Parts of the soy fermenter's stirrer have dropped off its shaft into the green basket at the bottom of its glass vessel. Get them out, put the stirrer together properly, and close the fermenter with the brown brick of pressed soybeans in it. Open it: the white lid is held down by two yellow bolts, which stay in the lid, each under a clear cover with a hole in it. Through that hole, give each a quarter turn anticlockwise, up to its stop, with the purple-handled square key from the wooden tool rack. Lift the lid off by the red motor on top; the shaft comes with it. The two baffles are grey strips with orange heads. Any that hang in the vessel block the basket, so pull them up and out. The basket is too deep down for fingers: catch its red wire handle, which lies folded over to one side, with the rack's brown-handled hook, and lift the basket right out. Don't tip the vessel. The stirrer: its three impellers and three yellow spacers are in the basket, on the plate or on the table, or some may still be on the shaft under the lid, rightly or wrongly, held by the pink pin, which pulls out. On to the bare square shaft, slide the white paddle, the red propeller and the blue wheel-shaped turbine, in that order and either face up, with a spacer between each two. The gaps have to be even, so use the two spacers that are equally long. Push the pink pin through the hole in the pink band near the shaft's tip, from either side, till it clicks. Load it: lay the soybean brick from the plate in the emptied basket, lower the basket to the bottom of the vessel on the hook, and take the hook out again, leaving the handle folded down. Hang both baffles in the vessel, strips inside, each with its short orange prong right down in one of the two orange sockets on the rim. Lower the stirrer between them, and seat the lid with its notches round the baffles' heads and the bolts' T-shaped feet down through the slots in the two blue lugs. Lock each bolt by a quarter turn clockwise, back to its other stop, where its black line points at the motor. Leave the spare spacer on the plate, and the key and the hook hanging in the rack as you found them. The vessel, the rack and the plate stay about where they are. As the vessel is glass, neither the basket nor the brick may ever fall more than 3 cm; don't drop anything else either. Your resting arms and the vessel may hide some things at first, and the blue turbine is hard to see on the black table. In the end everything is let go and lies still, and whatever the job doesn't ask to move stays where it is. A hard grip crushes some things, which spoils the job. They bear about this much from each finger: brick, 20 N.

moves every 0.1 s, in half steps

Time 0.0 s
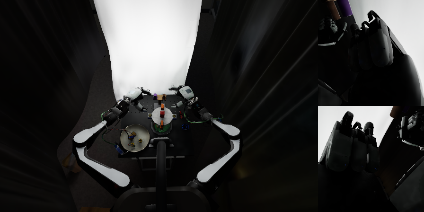C557 R526748429404527501513548413096 L483749421593535491520471594094

R489490515495500491460 L473498499499498514500
R484480530489502481460 L446494502501494528500
R474462546485506476462 L411482489501490541500
R471452555484508472478 L390470477502488548500
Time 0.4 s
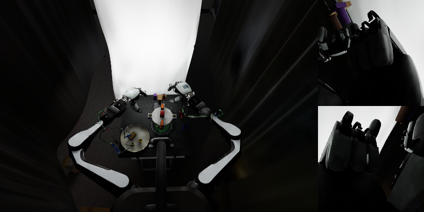C557 R523746435409542499518537409055 L473749419582556493524477594094

R461450552481512466489 L375464466502484551500
R451452548481514463500 L367460459502482551500
R439460524477514459500 L366462455499478551500
R430472508477516452500 L367464456502474551500
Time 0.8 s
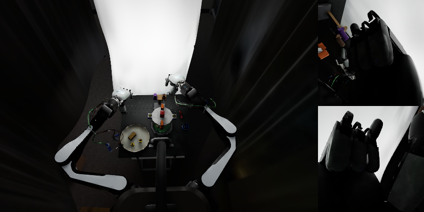C557 R518741442425567500515517402049 L448744412554584500522486597094

R428484491483518443500 L373466454499472548500
R417492471484516445500 L377470453497470548500
R416502459485518446500 L384472455494470548500
R417506456490520448500 L393474455491470548500
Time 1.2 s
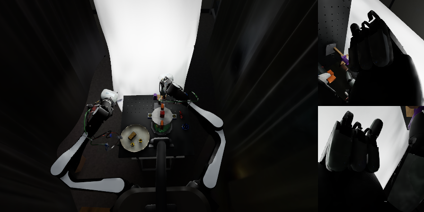C557 R510741439452588501504503400049 L426739404523597505509493599094

R429508461493518458500 L416480464490474538500
R433508465495516467500 L437484473489480530500
R455504478497508481500 L470492486493490517500
R471502488499502493500 L495496497
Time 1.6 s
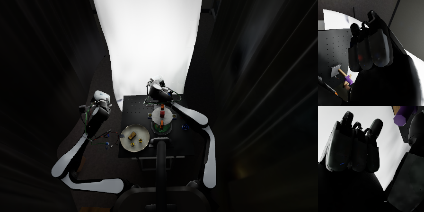C557 R500742433474596502493501400049 L411737398500600500494500600094

R485504495 L505498503
R503504500 L504496505
R507504502 L504498505
R506504500 L504498505
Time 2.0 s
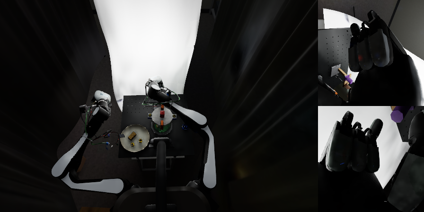C557 R499742433474597502493501400049 L412736398500600500494500600094

R504502502
hold
hold
hold
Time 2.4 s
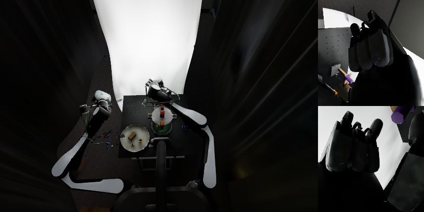C557 R499742433474597502492500400048 L412736398500600500495500600094

hold
R492516509
R487532519497502500500
R489542515
R481544506
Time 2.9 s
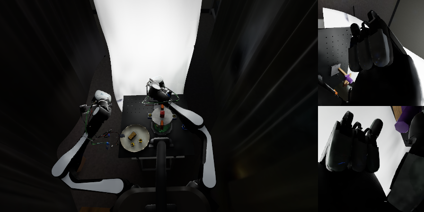C557 R500746437475597502489499401048 L412736398500600500495500600094

R483538499
R489534496
R496520498
R497508500
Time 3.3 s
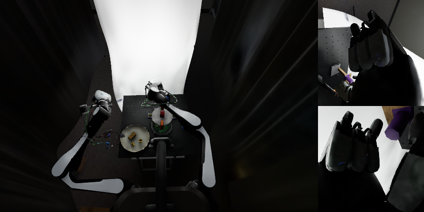C557 R498753436475597501491499400048 L412736398500600500495500600094

hold
hold
hold
hold
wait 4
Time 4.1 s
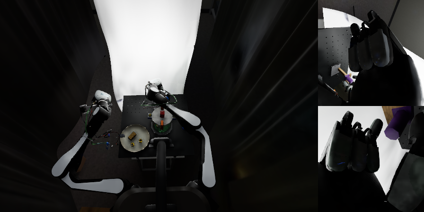C557 R498753436475597501491499400048 L412736398500600500495500600094

R500500500500500500460
R500500500500500500460
R500500500500500500469
R501500502500500500483
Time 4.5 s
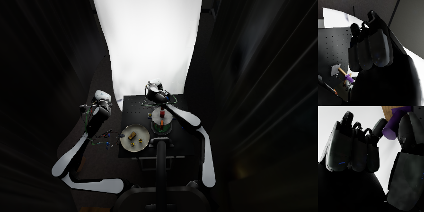C557 R498753436475597501491499400022 L412736398500600500495500600094

R501500502500500500483
R500500500500500500483
R500482500
R502464499
R500444500
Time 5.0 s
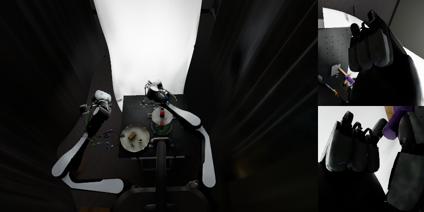C557 R498750436475597501491499400022 L412736398500600500495500600094

R500432500
R508440491
R517452480
R527472476500500500490
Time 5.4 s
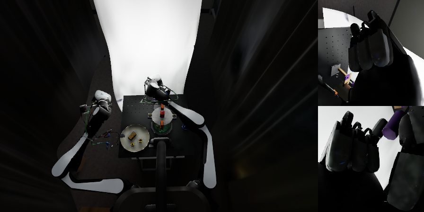C557 R498739433475597501493499400022 L412736398500600500495500600094

R534484478
R535488480500500500490
R535488480
R549482465501500502490
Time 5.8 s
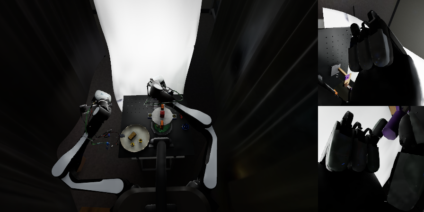C557 R502738429475597501493499400022 L412736398500600500495500600094

R563476451
R578470443500498500490
R585470442
R588470437500502503490
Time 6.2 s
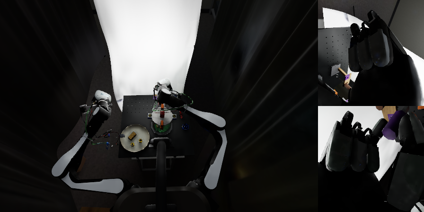C557 R513732417475597501496500400022 L412736398500600500495500600094

R590470430500500503490
R579480421
R570490416
R552506423
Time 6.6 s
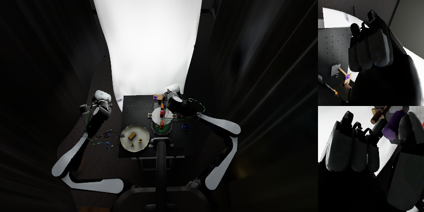C557 R525729402474597501497500400022 L412736398500600500495500600094

R539516435
R525532462
R517544483
R510540494
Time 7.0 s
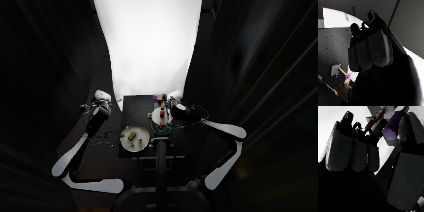C557 R528734396473596501496500400022 L412736398500600500495500600094

R509528495
R503514497
R503506497
hold
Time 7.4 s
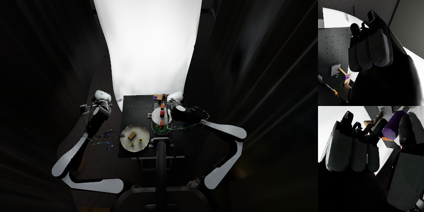C557 R529737395474597501496500400022 L412736398500600500495500600094

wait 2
R502502496
R502504493500498503490
R503502495
R506502498
